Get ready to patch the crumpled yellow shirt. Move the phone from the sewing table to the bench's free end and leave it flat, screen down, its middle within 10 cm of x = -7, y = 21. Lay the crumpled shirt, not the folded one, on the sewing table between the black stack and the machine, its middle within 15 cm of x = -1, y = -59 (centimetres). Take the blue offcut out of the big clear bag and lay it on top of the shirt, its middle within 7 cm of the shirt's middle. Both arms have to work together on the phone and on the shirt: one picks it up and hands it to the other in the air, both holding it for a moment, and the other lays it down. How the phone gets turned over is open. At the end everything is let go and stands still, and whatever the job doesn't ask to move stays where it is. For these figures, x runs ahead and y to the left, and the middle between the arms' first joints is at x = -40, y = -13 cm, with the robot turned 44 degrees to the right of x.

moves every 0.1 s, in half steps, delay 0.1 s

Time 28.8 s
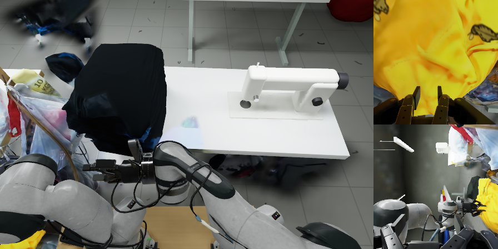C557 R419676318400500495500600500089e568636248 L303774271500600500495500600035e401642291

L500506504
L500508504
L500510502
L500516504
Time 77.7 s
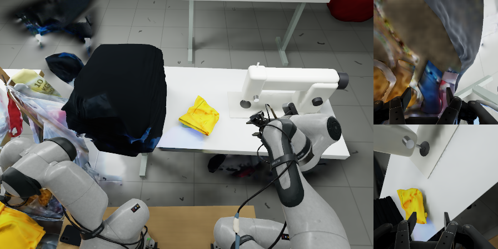C557 R570701377463579549547561437055e560645230 L305808356512595529536469588067e388670322

hold
hold
hold
hold
L496502504500500502489
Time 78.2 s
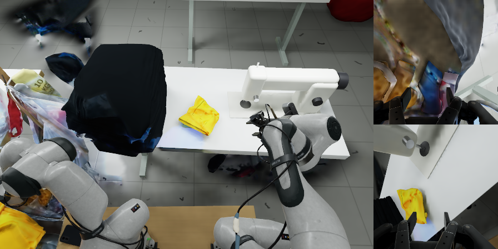C557 R570701377463579549547561437055e560645230 L304808356512595529536469588066e387670322

L491504507502500502489
L489506509502500504491
L489506509
L491504509502502504500
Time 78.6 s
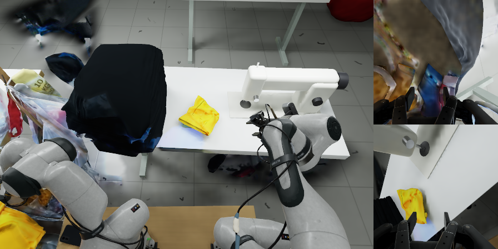C557 R570701377463579549547561437055e560645230 L302809357511595529537469588056e387671322

L491504511
L489506509
L489506509502500502500
L489504509504502504500
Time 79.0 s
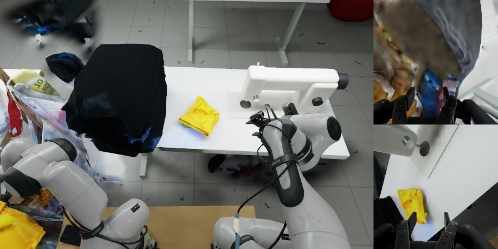C557 R570701377463579549547561437055e560645230 L300810359509595530539469587056e386673323

L491504511
L491506509
L489506509502500502500
L493506507
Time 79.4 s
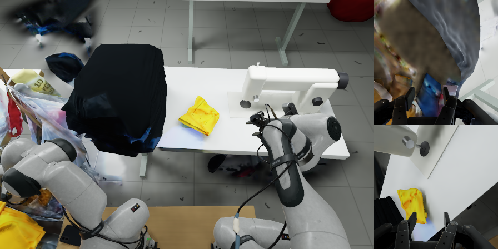C557 R570701377463579549547561437055e560645230 L299811360508595530540469586056e385674323

L497508506
L501510506
L499510506
L500508504
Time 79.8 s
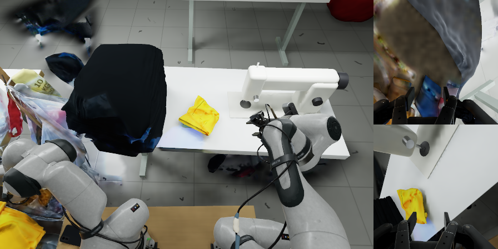C557 R570701377463579549547561437055e560645230 L299812361508595531540469586056e385675323

L500510504
L500510504
L499510506
L499508506
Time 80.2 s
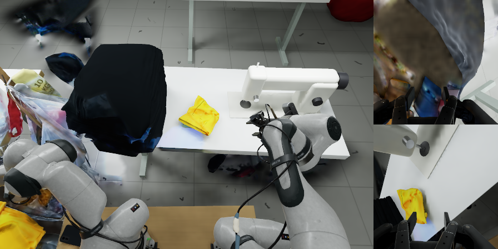C557 R570701377463579549547561437055e560645230 L299814362508595530540469586056e384677324

L500510504
L498510504
L498510504
L499508506
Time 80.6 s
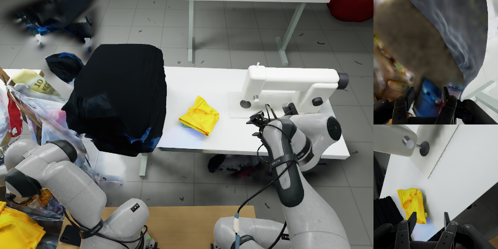C557 R570701377463579549547561437055e560645230 L299816362508595531540469586056e384678324

L500510504
L500510504
L500510504
L500510504
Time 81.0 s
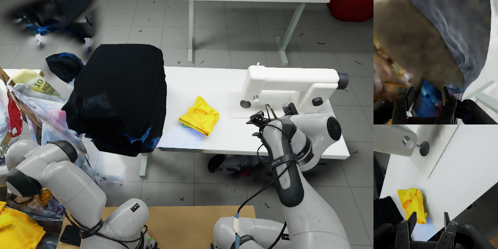C557 R570701377463579549547561437055e560645230 L299817363508595531540469586056e383679324

L500500500
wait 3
L500502500500500500495
L502502500500500500495
L502502500500500500473
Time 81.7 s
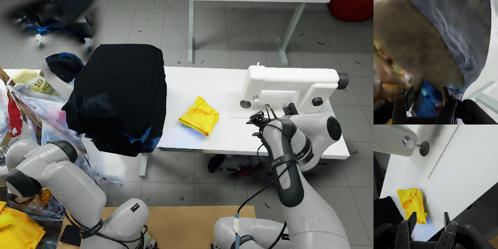C557 R570701377463579549547561437055e560645230 L299817363508595531540469586051e383679324

L504504502500500500477
L504504502500500498478
L505504507500500498489
hold
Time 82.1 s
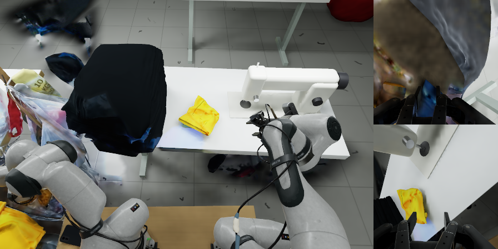C557 R570701377463579549547561437055e560645230 L299817363508595531540469586028e383679324

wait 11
L498502498
L497500494
L497500492
L495500487
L495500489
L497502492
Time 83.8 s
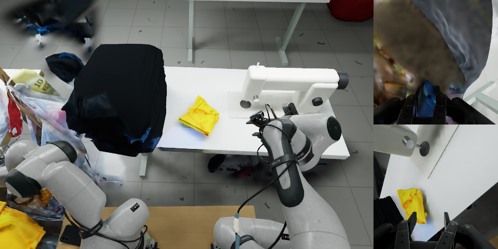C557 R570701377463579549547561437055e560645230 L299817362508595531540468586029e383679324

L498502496500502500484
L498500496498500500484
L498500496498500500486
L500504496498500500490
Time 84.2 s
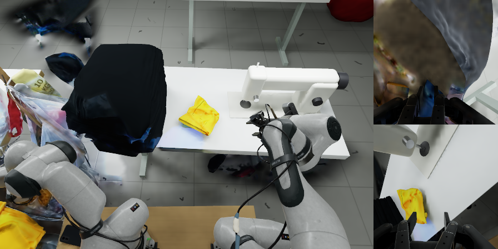C557 R570701377463579549547561437055e560645230 L298817362508595531540468586022e383679324

L502506496498500500491
L502506496498500500492
L502506496498500500492
L502506496
L502506496
L502506496
L502506496
L502506496
L502506496
L502506496
L502506496
L502506496
L502506496
L502506496
L502506496
L501506494
L499504492
L497504492
L493504491500500500490
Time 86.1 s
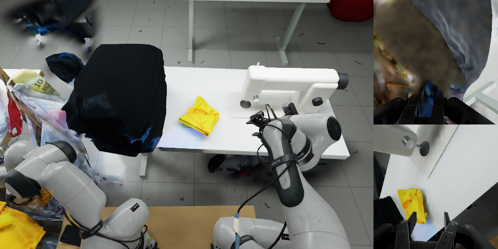C557 R570701377463579549547561437055e560645230 L298817362508595531540468586019e383679323

L491506491
L489506495500500500495
L490508499
L490506501
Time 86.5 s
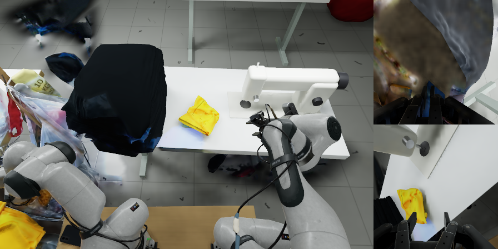C557 R570701377463579549547561437055e560645230 L296817361508594532540468586013e382680323

L492506501
L490504499500500500500
L490504499
L490502501
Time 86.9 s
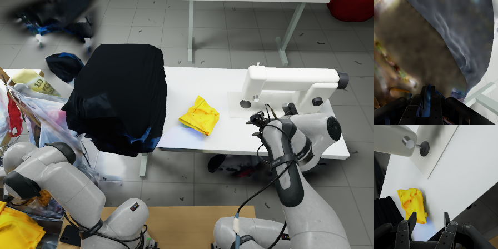C557 R570701377463579549547561437055e560645230 L295817362508594532540468586013e382681323

L490502501
L492502499500500500500
L494500497
L496500498
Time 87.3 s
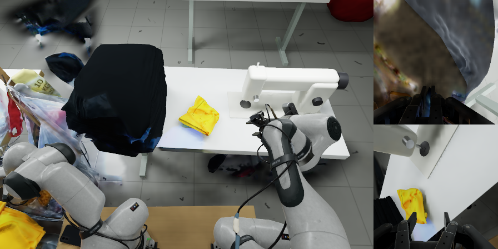C557 R570701377463579549547561437055e560645230 L294817362508594532540467586013e381682323

L496500498
L496500498
hold
hold
hold
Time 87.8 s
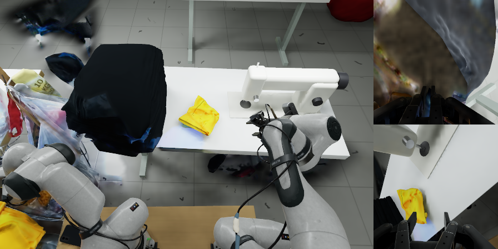C557 R570701377463579549547561437055e560645230 L294818362508594532540468586013e381682323

hold
L501484494
L499470490
L511462487500500500519
L525468491498502500520
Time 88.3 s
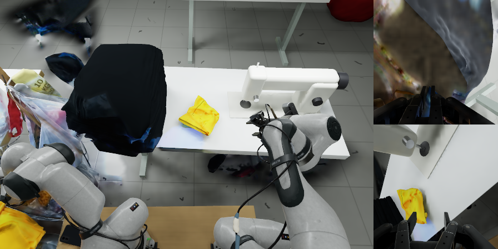C557 R570701377463579549547561437055e560645230 L294813360508594532540467586020e382679323

L535482494496502500536
L535488496496502502526
L521490496498500502516
L508494497500500500506
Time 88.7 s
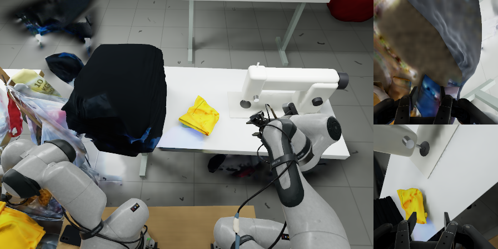C557 R570701377463579549547561437055e560645230 L300811360508595530541469586051e385674323

hold
hold
hold
hold
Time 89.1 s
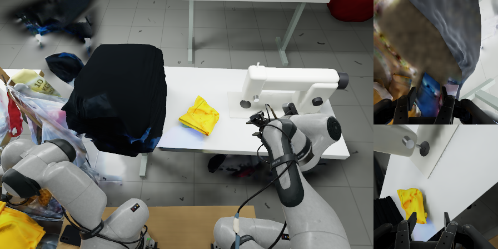C557 R570701377463579549547561437055e560645230 L300811360508595530541469586050e385674323

hold
L500500500498502502500
L502500500496504504500
L502504498496504504500
L502506496496504504500
L500508496
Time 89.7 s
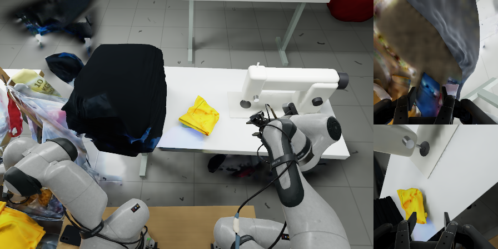C557 R570701377463579549547561437055e560645230 L300811360507596528544472585050e386674324

L500510500
L502514502
L500514504
L499512506
